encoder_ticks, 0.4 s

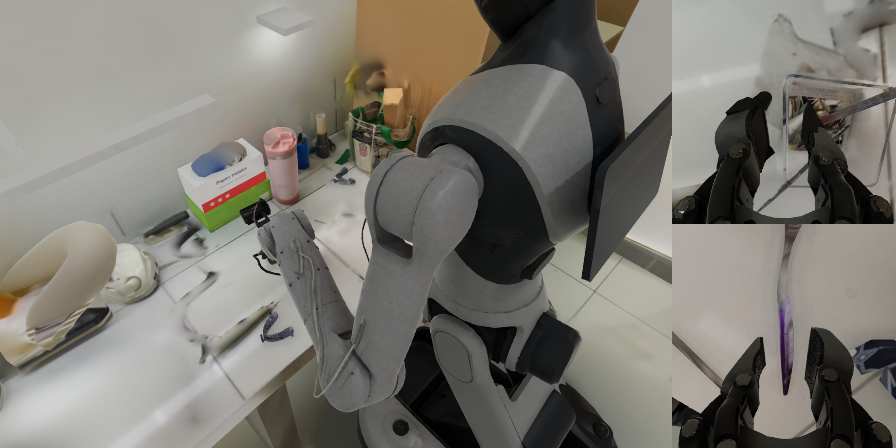R joints -103 -65 79 -124 -71 -16 74, 281 -180 30, 30 25 -92, 64 -77 0, 36. L joints 94 -61 -83 -115 57 6 -61, 382 247 64, 51 -20 -83, -20 -97 11, 23. Camera -205 595 893, 49 -46 -74, -69 -72 0
875,1310,2950,633,1242,1862,2895,36,3123,1356,1109,740,2694,2117,1356,23

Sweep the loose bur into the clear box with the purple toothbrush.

883,1312,2936,655,1231,1864,2888,36,3122,1349,1120,762,2701,2110,1378,22
